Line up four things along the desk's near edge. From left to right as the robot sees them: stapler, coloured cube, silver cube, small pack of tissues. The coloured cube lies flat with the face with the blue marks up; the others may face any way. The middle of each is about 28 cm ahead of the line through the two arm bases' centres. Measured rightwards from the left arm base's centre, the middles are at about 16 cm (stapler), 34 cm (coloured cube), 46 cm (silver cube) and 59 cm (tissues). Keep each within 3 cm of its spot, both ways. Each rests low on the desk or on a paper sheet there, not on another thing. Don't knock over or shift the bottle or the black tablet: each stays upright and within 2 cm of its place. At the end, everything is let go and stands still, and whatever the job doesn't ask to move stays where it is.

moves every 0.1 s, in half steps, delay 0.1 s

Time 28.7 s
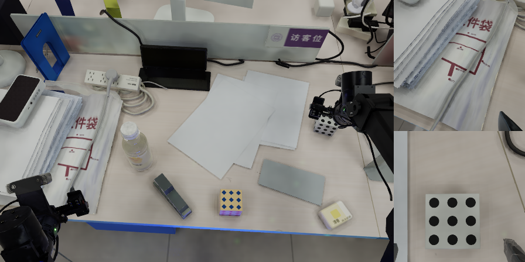C562 R598692365516588545594500467086 L419674303476558578596499530087

hold
R502514504
R502526506
R505554512498502498500
R505574518
R505572518
R505556516
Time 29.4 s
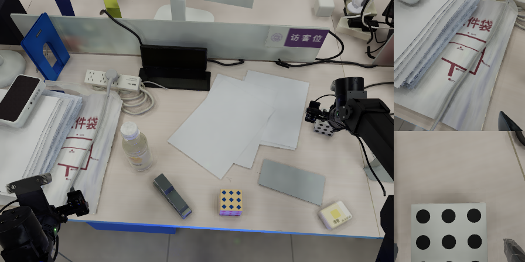C562 R599703368517588544594499466086 L419674303476558578596499530087

R503532512
R502520506
R500510502500498500460
R500506500500498500460
R498504498498500500472
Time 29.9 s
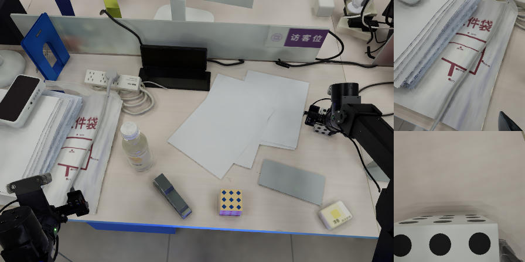C562 R600709370517588545594499465056 L419674303476558578596499530087

R498504496498500500489
R498504496498498500489
R498504496498498500489
R498492494
R496482492
R491458486
R489434485
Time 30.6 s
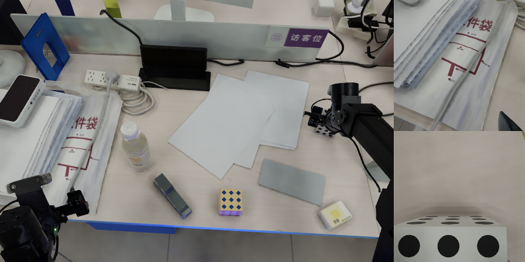C562 R599709368517589542594498466056 L419674303476558578596499530087

R490432493
R494444496
R498470498
R500482500
R500484502
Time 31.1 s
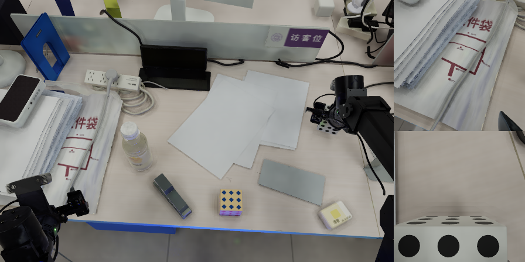C562 R598700367517589542594498467056 L419674303476558578596499530087

R500484502
R500484504
R500484504
R500488502
R500492502
R500496502
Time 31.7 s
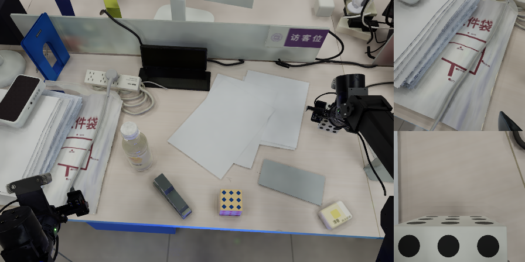C562 R598699367517588544594499466056 L419674303476558578596499530087

hold
hold
R488488499
R478476497500498500490
R451454489500494500490
R435438482500492500490
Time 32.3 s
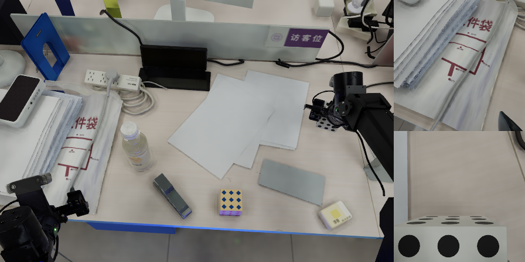C562 R595695367517588544594498467056 L419674303476558578596499530087

R419444457500490500490
R418458435500488500490
R423482408498488500490
R426498396498490500490
R426504392500490500490
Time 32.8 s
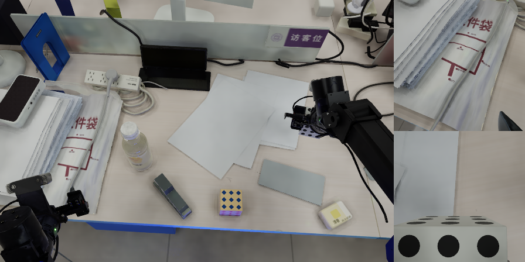C562 R574684349512588546598498478056 L419674303476558578596499530087

R424504394502490500490
R428506394502490500490
R430510394502490500490
R450528397500492500490
R468544400500492500490
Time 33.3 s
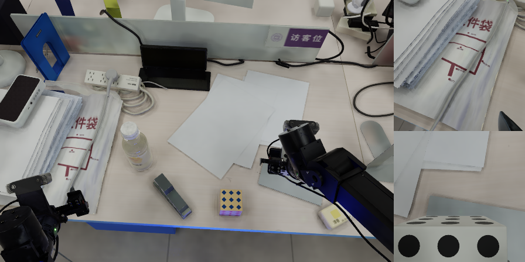C562 R557685324507588548599499488056 L419674303476558578596499530087

R493568414500494498490
R504580432502494500490
R508582459
R505576480
R500560498
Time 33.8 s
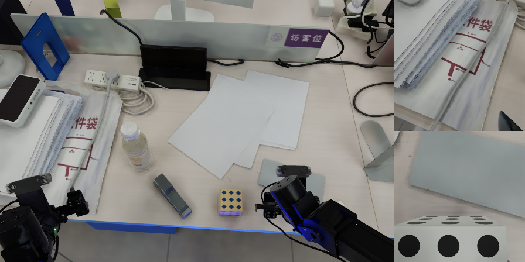C562 R556701306504588547600498494056 L419674303476558578596499530087

R500550502
R500532504
R502522502
R502512502
R504510500
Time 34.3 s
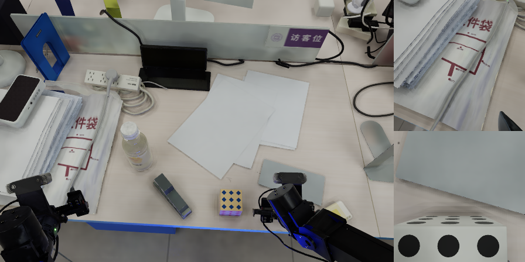C562 R555709306503587549600500494056 L419674303476558578596499530087

R504510498498500496528
R504510498498500496528
R504510498498498496519
R504508498
R504506498
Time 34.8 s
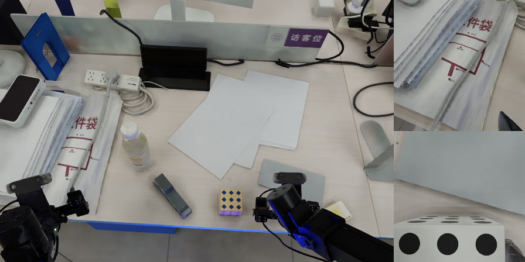C562 R555709306504587549600499494082 L419674303476558578596499530087

R502506496
R502504498
hold
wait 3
R500488494
R501476490
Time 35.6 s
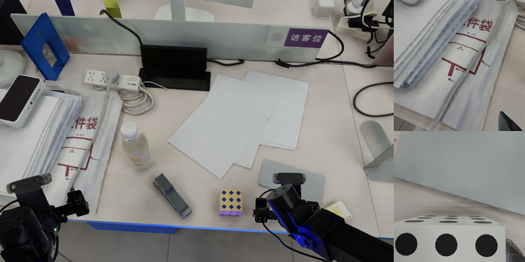C562 R556710306504587548600498494082 L419674303476558578596499530087

R501444480
R502420472
R515406455500502500505
R529406440498504500505
R542420429
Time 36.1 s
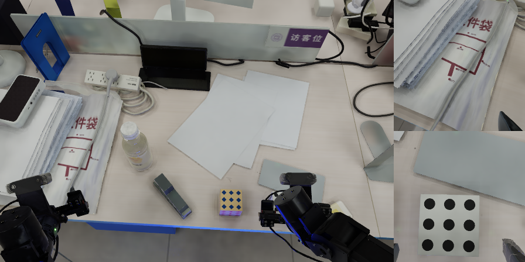C562 R557691298503587550600499495087 L419674303476558578596499530087

R548436425
R541458440
R530474456
R517490477
R508494492
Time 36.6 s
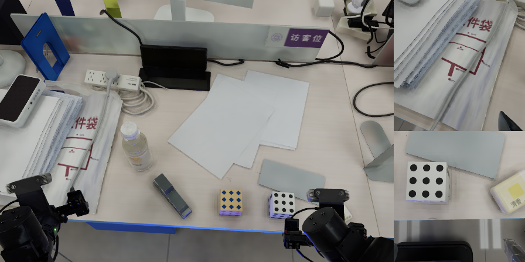C562 R565681286504587549600499494087 L419674303476558578596499530087

hold
hold
hold
hold
hold
hold
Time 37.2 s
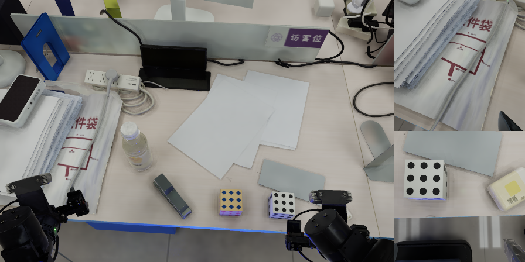C562 R565681286504587549600499494087 L419674303476558578596499530087

hold
hold
hold
hold
hold
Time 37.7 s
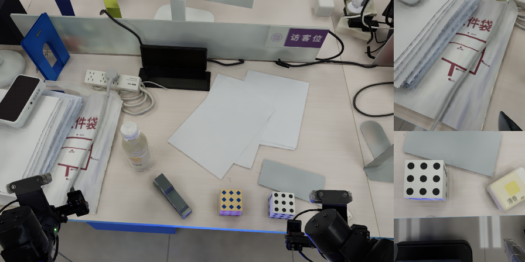C562 R565680286504587549600499494087 L419674303476558578596499530087

hold
hold
hold
hold
hold
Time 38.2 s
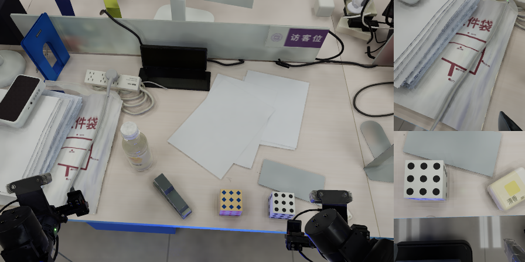C562 R565680286504587549600499494087 L419674303476558578596499530087

hold
hold
